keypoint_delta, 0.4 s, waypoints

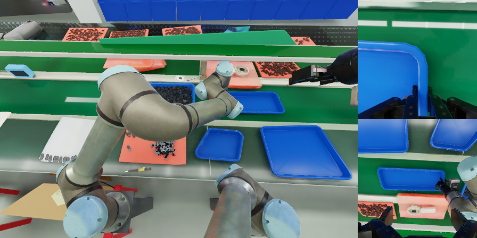R 376 332 304, 2 88 48, -100 2 2, 88. L 234 764 528, 11 99 8, -99 11 -1, 15. Camera 754, -2 88 47, 100 2 0

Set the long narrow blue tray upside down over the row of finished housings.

L487479501549494499520492499
